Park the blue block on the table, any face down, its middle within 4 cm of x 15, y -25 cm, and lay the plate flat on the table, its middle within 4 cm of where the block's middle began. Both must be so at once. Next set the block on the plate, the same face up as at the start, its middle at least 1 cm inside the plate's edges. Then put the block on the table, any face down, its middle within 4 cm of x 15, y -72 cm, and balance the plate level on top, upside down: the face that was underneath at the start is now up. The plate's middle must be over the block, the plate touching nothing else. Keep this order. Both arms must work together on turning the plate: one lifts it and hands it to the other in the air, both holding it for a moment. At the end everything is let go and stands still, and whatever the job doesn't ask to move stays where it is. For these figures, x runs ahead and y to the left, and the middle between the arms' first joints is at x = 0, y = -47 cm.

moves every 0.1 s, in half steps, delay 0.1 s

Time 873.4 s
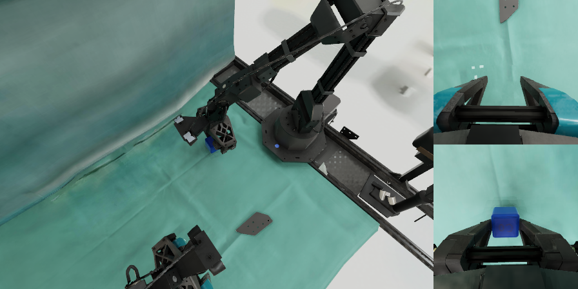C562 R499663339486599491448500585041 L492650256537589527559500419056

R501516502
R498516501
R500518500
R500512500
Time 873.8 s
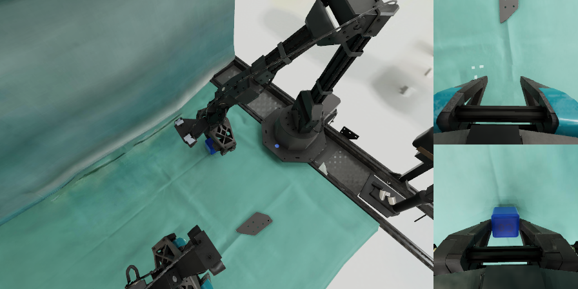C562 R498666339486599491448500585041 L492650256537589527559500419056

R500506500
hold
hold
hold
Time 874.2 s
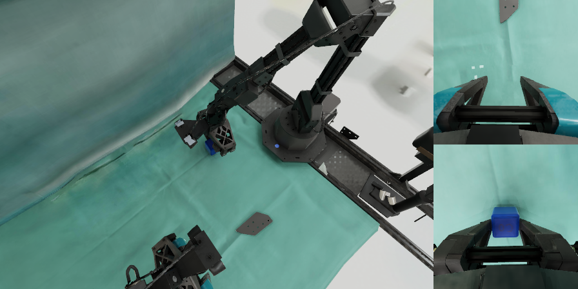C562 R498667339486599491448500585041 L492650256537589527559500419056

hold
R500500500500502500517
R500500500500502500517
R500500500500500500513
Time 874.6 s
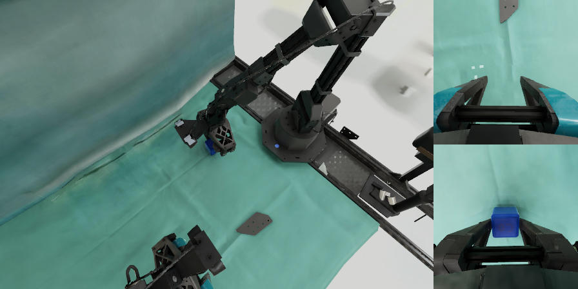C562 R498667339486599491448500586055 L492650256537589527559500419056

hold
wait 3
R502470499 L521506515
R501440497499500503500 L547510529
R495414496 L565512539
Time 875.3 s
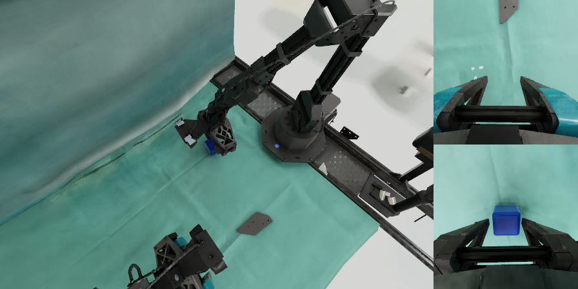C562 R500664339488599491449502586056 L495652257536589527559500419056

R486432497500498507500 L547506529500500500500
R485448484499496517500 L549506533
R484456472498494527500 L561506539501502502500
R486458464498492530500 L569508544
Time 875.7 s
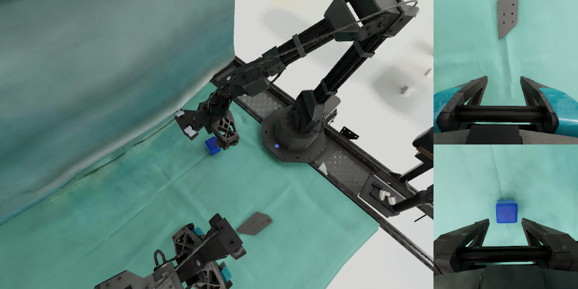C562 R499655338480598490448498586056 L504654263536590527559501419056

R491466460496490531500 L571506545
R493472459494490532500 L572506546500502500500
R493474459493492530500 L571504545
R492476462492492529500 L569506541
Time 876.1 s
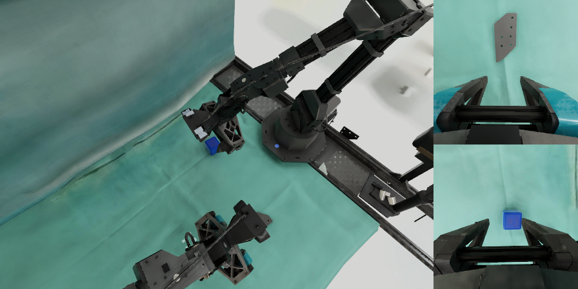C562 R498650331464592486446491583056 L516658270534590525558501419056

R493478464491492527500 L561508539
R494480468492494524500 L553506535
R494482473492494521500 L546502527502502499500
R494486480495496515500 L531492523
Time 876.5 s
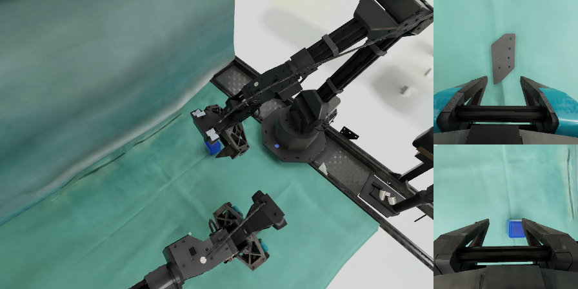C562 R497647326452586481444487582056 L525662276534591525558501419056

R494488480495496515500 L520496516
R496486479495496515500 L513498509
R495486477494496513500 L512502507
R496486479494494513500 L512500507
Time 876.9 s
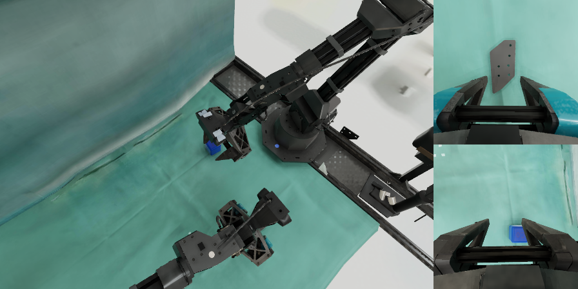C562 R497646324447582479445486582056 L526665277533591525558501419056

R495488482494496513500 L512498507
R495488482496496512500 L512496507
R495488482496496512500 L512496507
R496490483496496509500 L512492507
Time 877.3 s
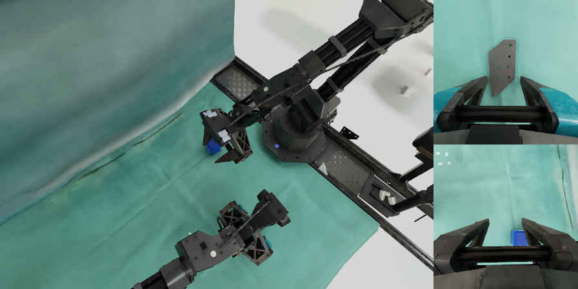C562 R496645322442578475444484582056 L527668277533591525558501419056

R496492490497496507500 L510486508
R497494492 L509482506
R497494495 L509480506
R497494495 L509480506
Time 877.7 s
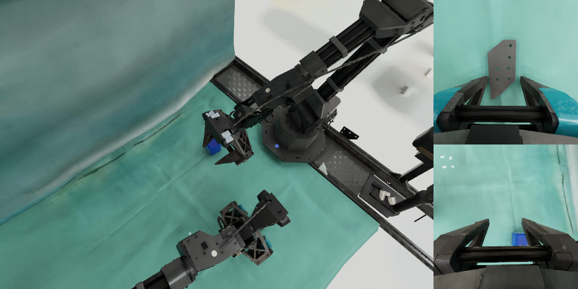C562 R496644321441576474444484581056 L527669277533591525558501419056

R495494496 L509480506
R496494498 L508482505
R498496497 L505486504
R499496498 L504488502
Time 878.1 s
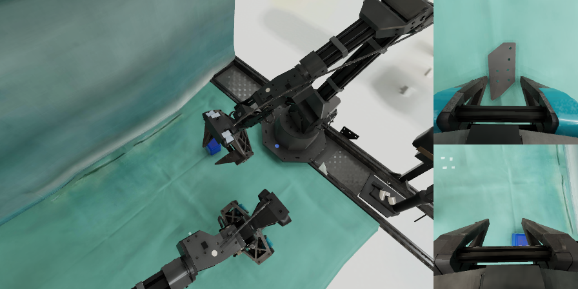C562 R496644321441576474443484581056 L528668278534591525558501418056

L501490502
L501492502
L501492502
L500492500
L500492500
L500492500
L500492500
L500494500
L500494500
hold
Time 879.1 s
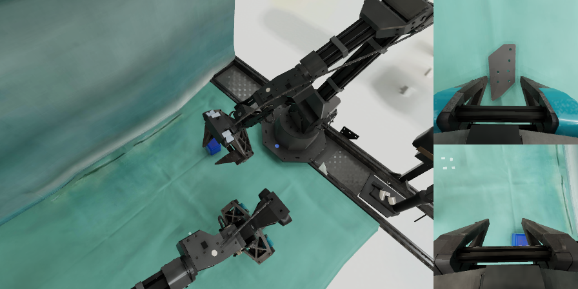C562 R496644321440576474443484581056 L528667278534590526558501418056

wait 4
L500510500498498501500
L499516503498496501500
L499518503
L499522503
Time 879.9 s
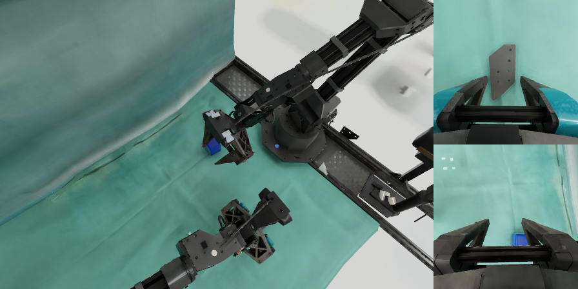C562 R496644320440576473443484581056 L528667278534590526558501419056

L500528500
L499534498
L499538498
L499538498
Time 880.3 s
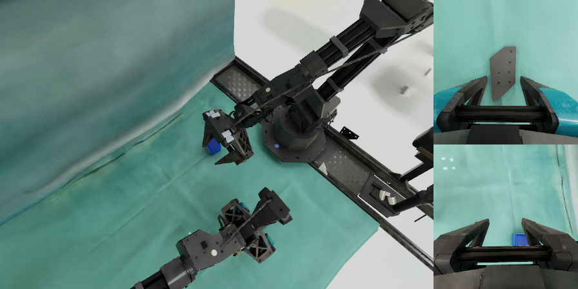C562 R496644320440576473443484581056 L528666279535590527558501419056

L496538498
L495538496498496504500
L495534496
L495536496
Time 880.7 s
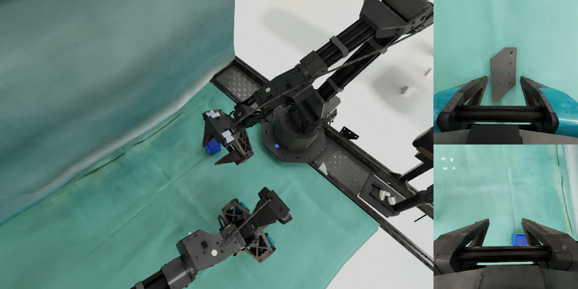C562 R496644320440576473443484581056 L529666279536589528559501420056

L495536492496500505500
L495532492496500505500
L496522493
L498512494
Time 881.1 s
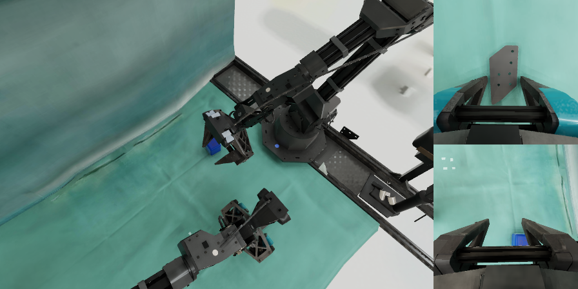C562 R496644320440576473443484581056 L528670279535590527560501420056

L498510497
L498510497
L497508499
L498508497
L498510497
L499508498
L499508498
L498510497
L498508497
L499508498
L499508498
L498508497498500501479
L498508497498500501479
L496508500499500503487
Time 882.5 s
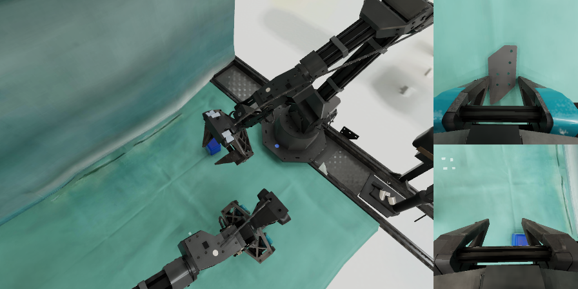C562 R496644320440576473443484581056 L529670278535590526560500420046

L496510500499500503489
L496510500499500503489
L496506500501502502489
L496482500500500500490
L494454502502500499490
L479432501509500485490
L466412503518502472490
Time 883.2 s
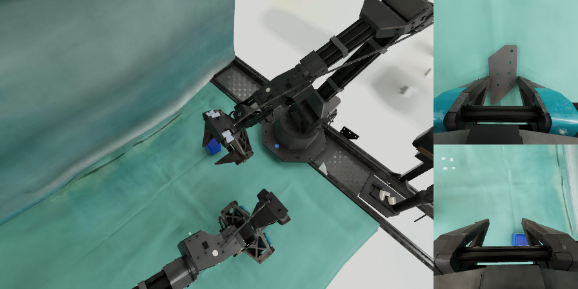C562 R496644320440576473443484581056 L526670277534590526560500420046

L462400508525500461490
L461396513529500456490
L458404513530498455490
L457412511530498455490
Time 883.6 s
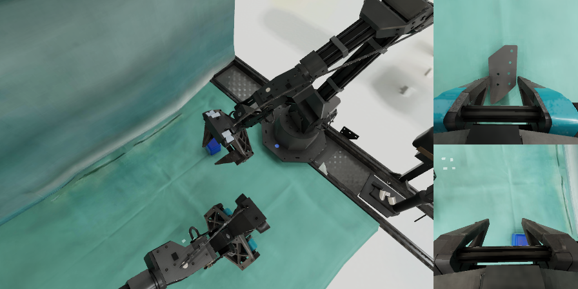C562 R496644320440576473443484581056 L519661277551578536559498420046

R499490479493498514500 L456414509530498455490
R497480462484494527500 L454414510532496453490
R501476450478488536500 L453414509533496455490
R504478450476488537500 L450418508532496458490
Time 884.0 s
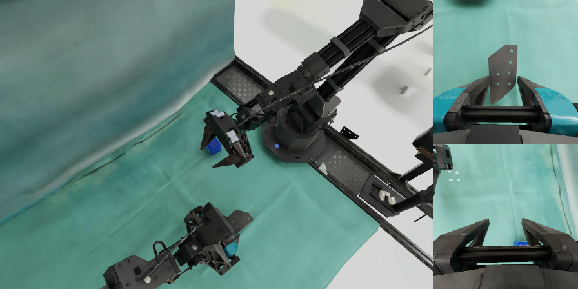C562 R495641316433567468444483581056 L511654277565560546560497420046

R503478453473490536500 L452418507533496460490
R503480453472490534500 L451422505533496460490
R506484454472490530500 L449424506535494461490
R506482454470490531500 L448424505535494461490
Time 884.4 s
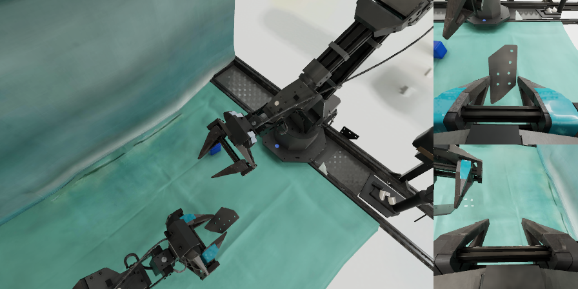C562 R494634306422540452442484580056 L502645277575533557561497421046

R506484454469488529500 L448426505535492461490
R506482454469488529500 L447428503535492461490
R505482456468488528500 L447430503536492463490
R509482454467488526500 L444434502537490465490
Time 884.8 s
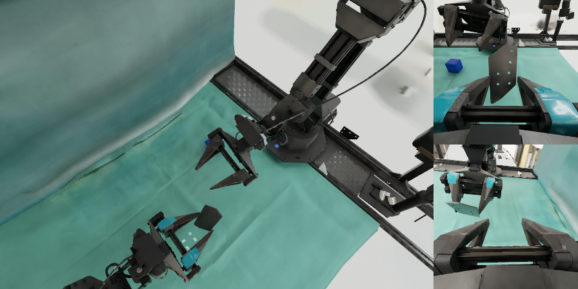C562 R493629296420514441440488579056 L494635277577506563564498423046

R510482456466488524500 L444440502535490466490
R506480458467488523500 L446454501533490470490
R502482470476490515500 L461470501523492480490
R494486475485494510500 L478486502511496491490
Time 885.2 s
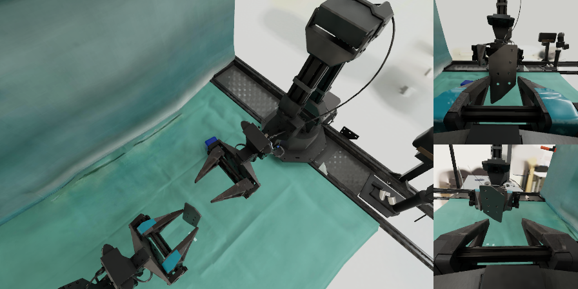C562 R494626290423493436436494577056 L486627276573482566567500425046

R489490476490496506500 L489496502
R489492476492496505500 L494498502
R492492479492496505500 L494500502
R493494485493498504500 L495498503
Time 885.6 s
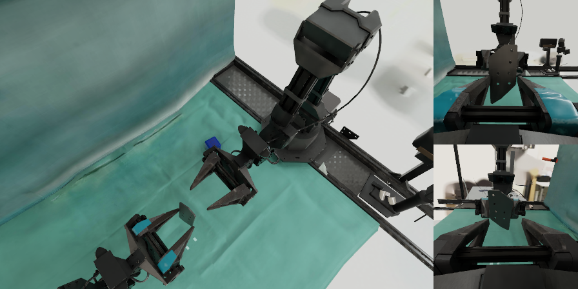C562 R491624285426485435434496575056 L485626277572479566567500426046

R494496487495498503500 L495498503
R497496488494498502500 L497500502
R495496489496498500500
R495496489497498502500
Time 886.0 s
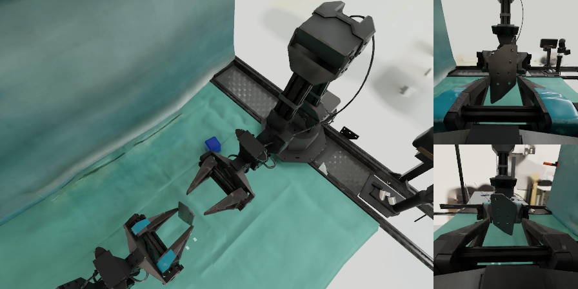C562 R490623282427481434434498575056 L484626277572479566568500426046

R498498494
hold
hold
hold
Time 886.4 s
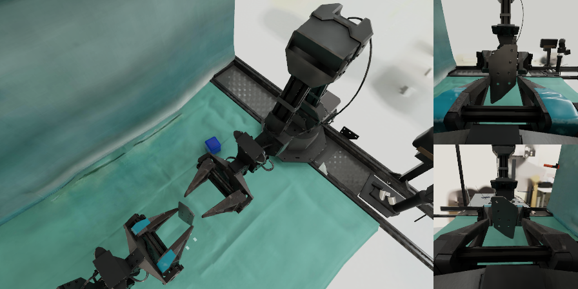C562 R489623281427480434433498575056 L484626277572479566568500426046

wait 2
R493500493501498497500
R486498485
R485496488
R485496488501500497500
R484496489
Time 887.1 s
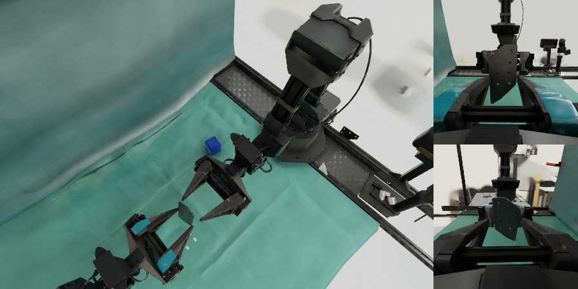C562 R488623279428481433432498574056 L484626277572479566568500426046

R484494489
R488492493
R488494493
R487494491
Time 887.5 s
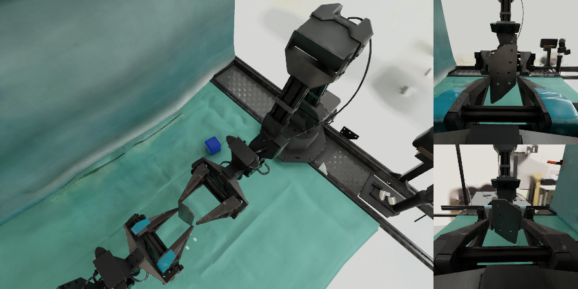C562 R486622277428482433432499574056 L484626277572479566568500426046

R485494491
R487498491
R492498495
R494498499
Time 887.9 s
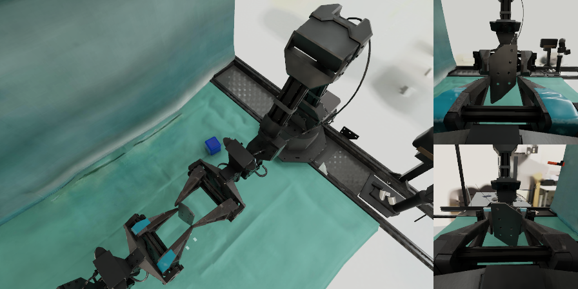C562 R484622276428482433432499574056 L484626277572479566568500426046

R497498499
R497496499
R497498499
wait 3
R498500501500500500479
R498498501500500500479
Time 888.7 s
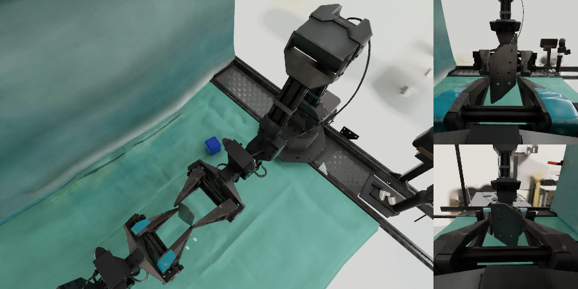C562 R484622276428482433432499574052 L485626277572479566567500426046

R498498501500500500487
R501500497500498500490
R500498500500500500490
R499498498500500500490
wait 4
L498498501502500499514
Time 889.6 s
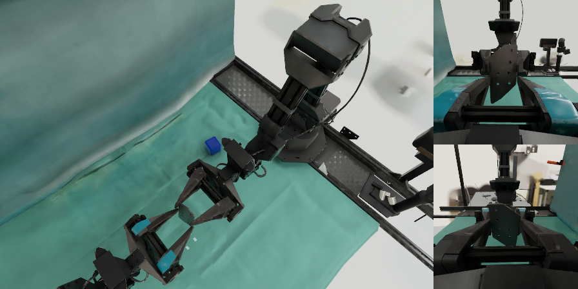C562 R484622276428482433433499574046 L485626277572479566567500426046

L498498501502500499511
L498498501502498499509
hold
L503500498
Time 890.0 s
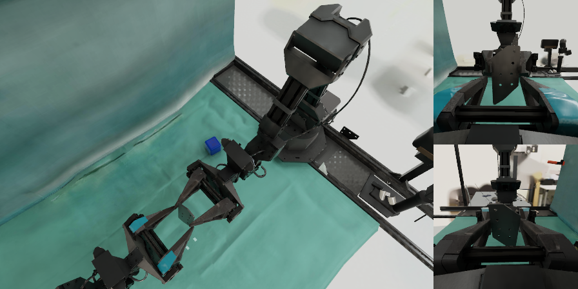C562 R484622276427482434433499574046 L484626277571478566568500427056

L503500498
L503500498
L485506481
L468508466
R504508514510502494490 L450506449
R507514526519504485490 L443494441
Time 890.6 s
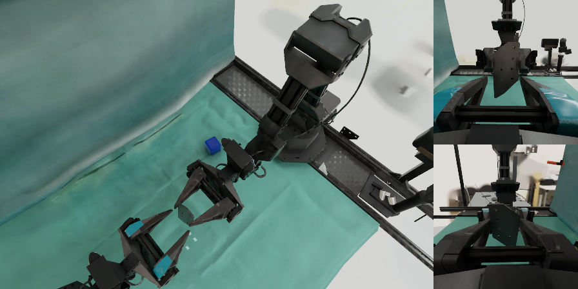C562 R484622276427483433433499574046 L479628273571479567569500427056

R508518531523506483490 L448486445
R507522536525506479490 L447482444
R505526542526508478490 L442482440
R505524542525508479490 L447482444
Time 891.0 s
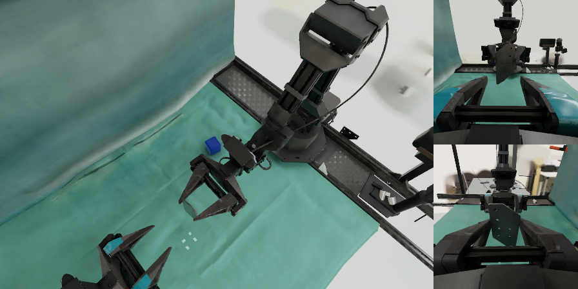C562 R486624280425500434434497575046 L470626265571478567569500427056

R507526541525508479490 L446484442
R507528541525508477490 L442486440
R504526540525508479490 L446488442
R506530546527508476490 L466494462
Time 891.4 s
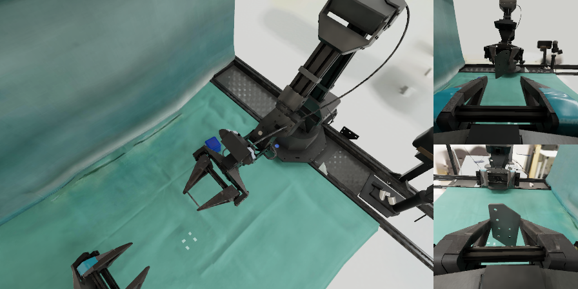C562 R487627286424518437435494576046 L460624256571477567569500427056

R508534550531508471490 L487498480
R509538556533510467490 L495502489
R509536556535510466490 L496502490
R507530552532510465490 L497502492
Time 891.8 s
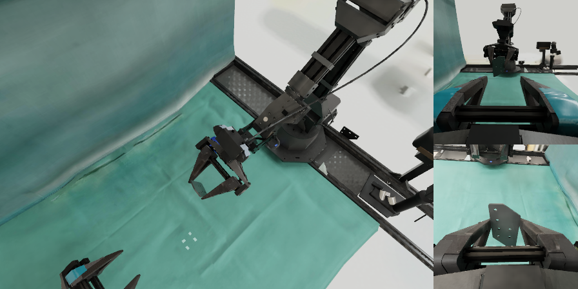C562 R490633294427543446437491577046 L459623254571477567569500427056

R506526551531510466490 L499502491
R506524551530510464490 L500502493
R506526551530510464490 L500502496
R506526551528510463490
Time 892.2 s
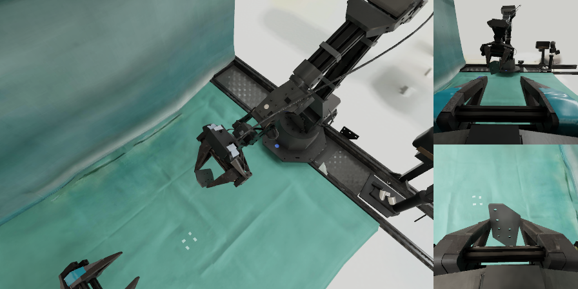C562 R492638302437566459439490578046 L459623253571477567568500427056

R505524552527510464490
R507524552526508462490
R507526552526510462490
R508528550525510461490
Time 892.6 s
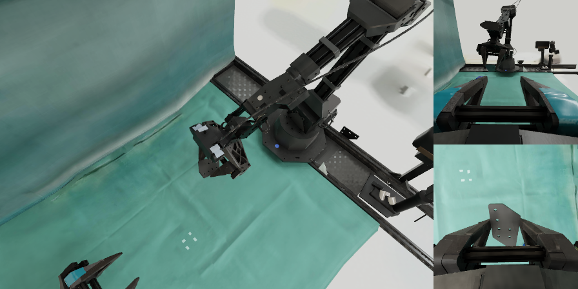C562 R494642311452584474440491580046 L459623253571477566568500427056

R508528550524510459490
R509528551522510457490
R509528551522510457490
R506518532515506471490
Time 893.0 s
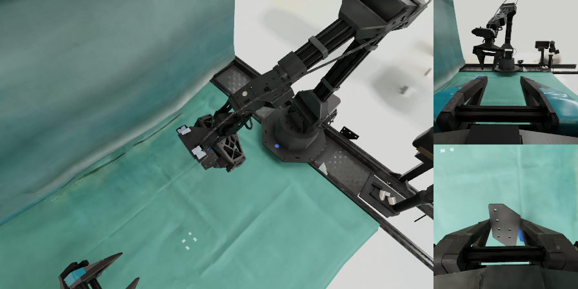C562 R497646320472595488443494582046 L459623253571478566568500427056

R505516530512506474490
R505516530512506474490
R504516533511508472490
R502512522507506481490
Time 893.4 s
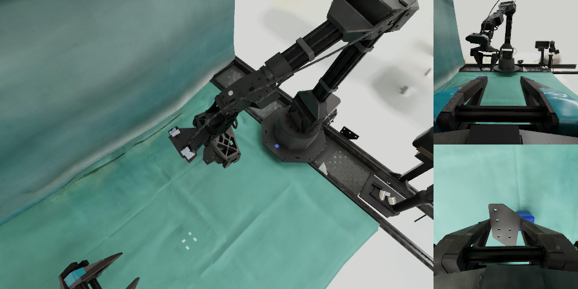C562 R498649324486599496445496584046 L459623253571478566568500427056

R502510518505504485490
R502510515505504485490
R502510518505504482490
R502510518505504482490
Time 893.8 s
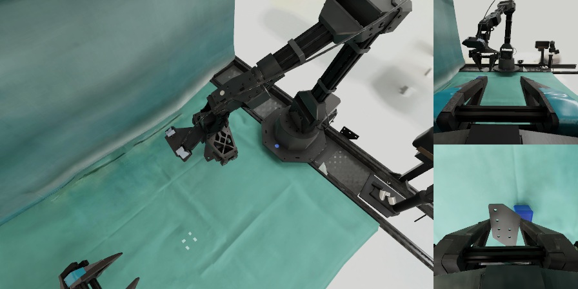C562 R499650327494600499447498585046 L459623253571478566568500427056

R502510518504504483490
R502508518504504483490
R501506513502504489490
R500504507503502493490
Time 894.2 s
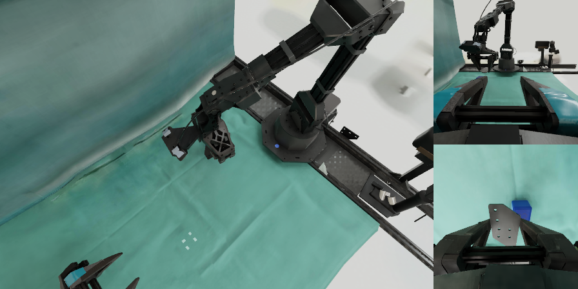C562 R500651329501600501448500585046 L459623253571478566568500427056

hold
hold
hold
hold
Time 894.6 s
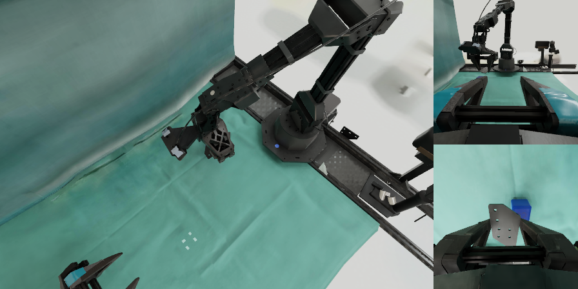C562 R500651330502600502448500586046 L459623253571478566568500427056

hold
hold
hold
hold
